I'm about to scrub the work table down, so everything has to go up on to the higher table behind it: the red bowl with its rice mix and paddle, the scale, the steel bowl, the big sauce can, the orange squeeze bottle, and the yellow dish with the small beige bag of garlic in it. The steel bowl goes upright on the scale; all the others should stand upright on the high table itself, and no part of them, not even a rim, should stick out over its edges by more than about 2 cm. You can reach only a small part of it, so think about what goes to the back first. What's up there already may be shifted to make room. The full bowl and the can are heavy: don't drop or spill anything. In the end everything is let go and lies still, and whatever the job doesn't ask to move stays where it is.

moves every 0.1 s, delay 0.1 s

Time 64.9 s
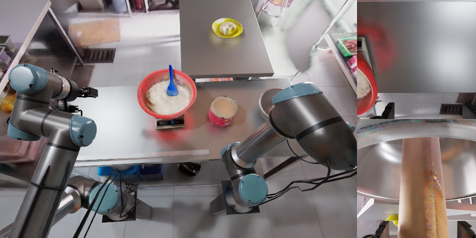C562 R643728403454539580413500450088 L403665365495589546400498494087

R498501504
R498501504
R497501504
R497502503
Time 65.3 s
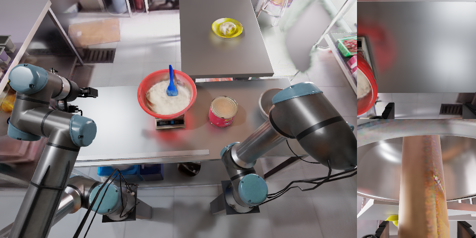C562 R642728404454539580413500450088 L403665365495589546400498494087

R498501503500500500460
R498501502500500500460
R499500501500500500460
hold
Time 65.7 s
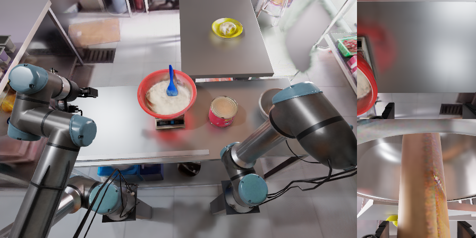C562 R642729404454539580413500450076 L403665365495589546400498494087

R499500500499500500460
R499500500499500500460
R499500500499500500460
R499500500499499500460
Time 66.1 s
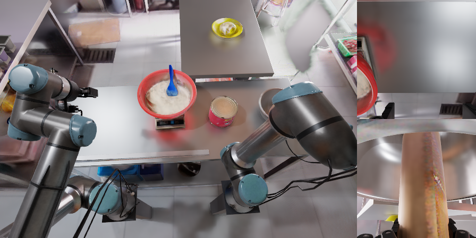C562 R642728404455539580413500451058 L403665365495589546400498494087

R499500500500499500460
hold
hold
hold
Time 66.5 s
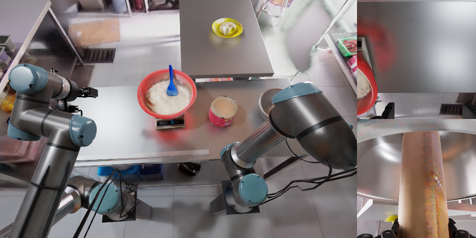C562 R642728404454539580413500450059 L403665365495589546400498494087

hold
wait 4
R500495500
R500490500499501501490
R500480501
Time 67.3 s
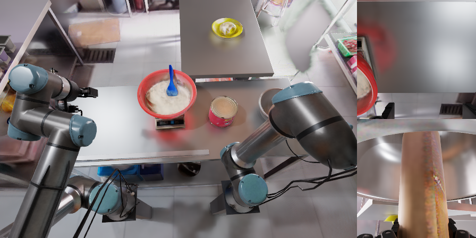C562 R641728404454539580413500450059 L403665365495589546400498494087

R501469503
R501456508
R501445513
R500433520
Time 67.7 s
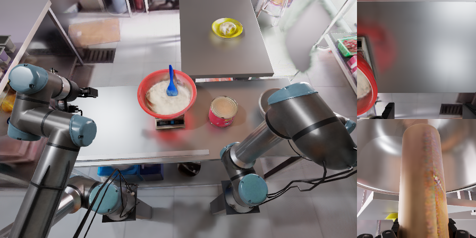C562 R641721405454539580413499451059 L403665365495589546400498494087

R500424525
R499418530
R499415532
R499433525
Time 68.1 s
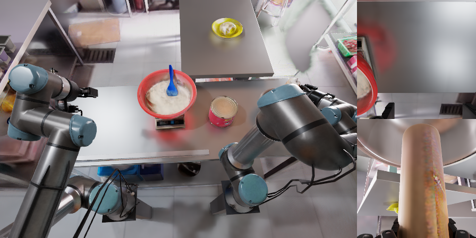C562 R641706410454539580413498451059 L403665365495589546400498494087

R498433526
R498431528
R498424531
R498418534
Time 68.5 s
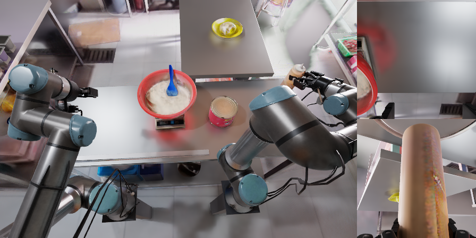C562 R641688418454539580413498451059 L403665365495589546400498494087

R498415535
R498433527
R498433527
R498452519
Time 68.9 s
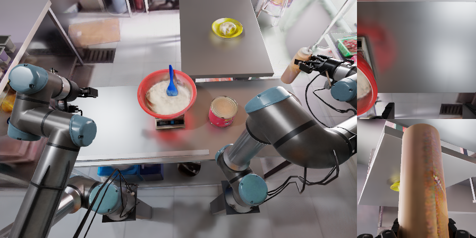C562 R641672425454539580413499451059 L403665365495589546400498494087

R499466513
R500479508
R500488504
R500493502
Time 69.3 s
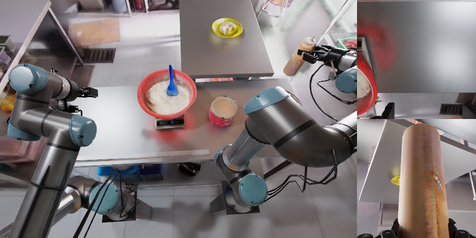C562 R640663428454539580413499451059 L403665365495589546400498494087

R500496501
R500497501
hold
hold
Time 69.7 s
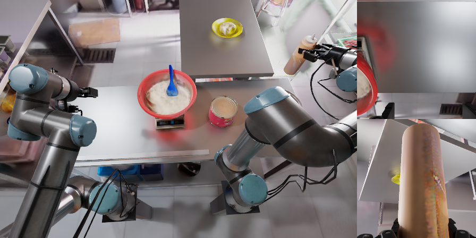C562 R640661429454539580413499451059 L403665365495589546400498494087

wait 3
R501502502
R505504509498499499490
R512507520496499498490
R519510534493500497490
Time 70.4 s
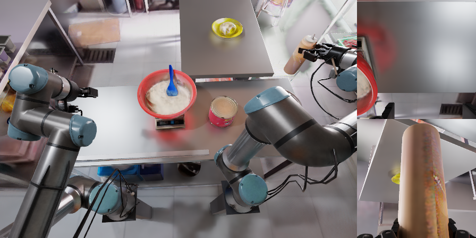C562 R641662430454540579413499450059 L403665365495589546400498494087

R527515550490501496490
R534521567487502494490
R539527585486504493490
R541533602486507492490
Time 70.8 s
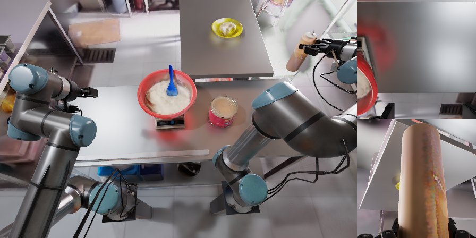C562 R648665443456548576413498451059 L403665365495589546400498494087

R541539618487510491490
R531532594491509493490
R527535604493511493490
R521539614495514493490
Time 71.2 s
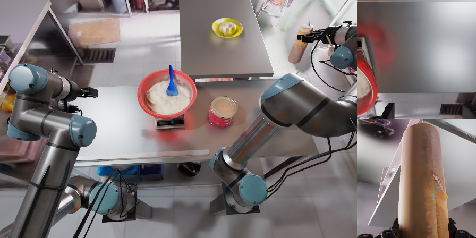C562 R656674468465559573410499457059 L403665365495589546400498494087

R514544629498517493490
R509535605499514494490
R500537611502517495490
R490538614506518496490
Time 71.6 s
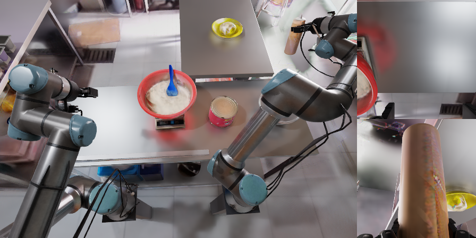C562 R659682493476562575406503467059 L403665365495589546400498494087

R480540620509521498490
R480532595508517499490
R472531592511517501490
R464530585513517502490
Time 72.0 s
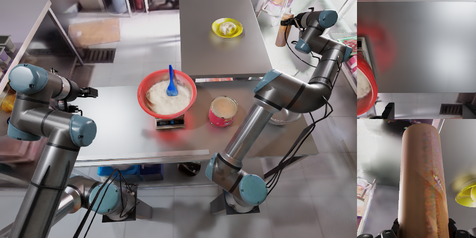C562 R655692522490558581401506484059 L403665365495589546400498494087

R457530582515517504490
R452529575516516505490
R452525563516514506490
R458520549514511506490
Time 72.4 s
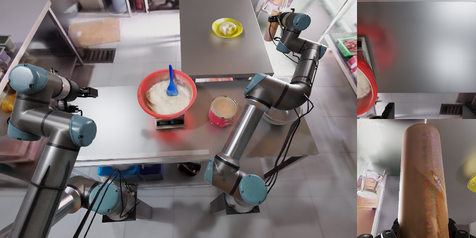C562 R645699541500547588400504498059 L403665365495589546400498494087

R467514534511508505490
R479509521507505503490
R488505512504503502490
R494502506
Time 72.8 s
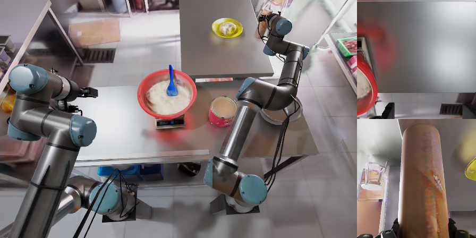C562 R638703548504540591400500504059 L403665365495589546400498494087

R498501503
hold
hold
hold
